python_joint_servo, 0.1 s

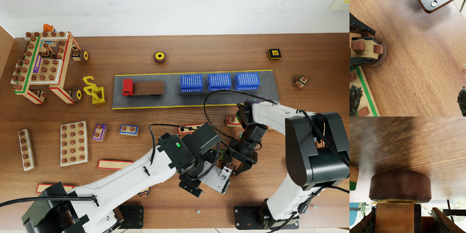R joints 8 112 56 -73 -27 29, 153 -149 37, -62 36 -70, -50 -86 0, 44. L joints -56 88 60 -46 28 62, 119 -56 122, -24 -47 -85, -86 50 -4, 88. Camera 60 36 785, 36 1 -93, 0 -100 -1
right.servo_j([0.140, 1.948, 0.976, -1.267, -0.468, 0.505])
right.gripper.move(0.044)
left.servo_j([-0.969, 1.533, 1.045, -0.801, 0.482, 1.080])
left.gripper.move(0.088)

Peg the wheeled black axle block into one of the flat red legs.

right.servo_j([0.140, 1.946, 0.976, -1.267, -0.468, 0.505])
right.gripper.move(0.000)
left.gripper.move(0.089)
